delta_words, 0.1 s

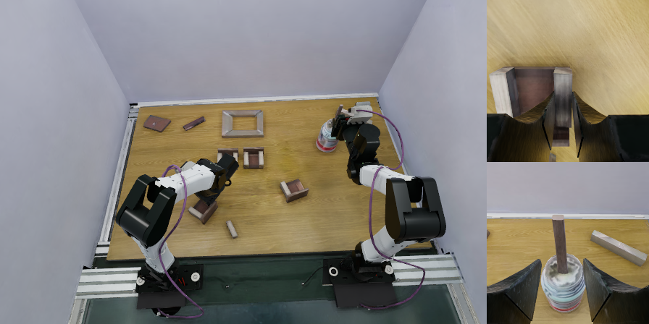R 325 766 654, -7 4 100, 100 0 7, 46. L -159 934 434, -44 85 29, 57 1 82, 17. Camera 970, -2 85 53, 100 2 0

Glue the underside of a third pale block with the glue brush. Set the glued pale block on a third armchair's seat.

R left 1 up 3 near 9 tipnear 1 ccw 1 open 1 L close 17
